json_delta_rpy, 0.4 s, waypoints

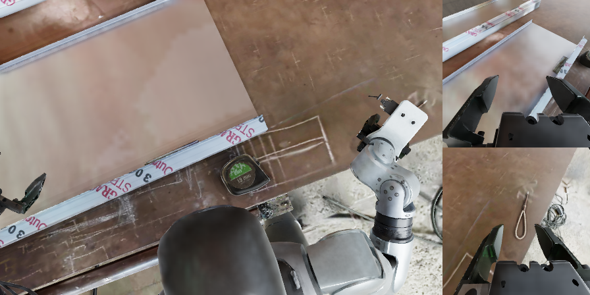R 162 -362 60, 34 -58 -74, -86 -51 1, 53. L 289 281 162, 58 -57 -58, -69 -72 1, 81. Camera 99 -7 956, 14 -5 -99, -32 -95 0

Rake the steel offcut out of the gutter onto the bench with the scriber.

{"right": {"position": {"x": -6.9, "y": -0.2, "z": -14.4}, "rotation": {"roll": -1.6, "pitch": -1.4, "yaw": -9.9}, "grip": 0.58}, "left": {"position": {"x": -0.1, "y": 0.2, "z": 0.0}, "grip": 1.00}}
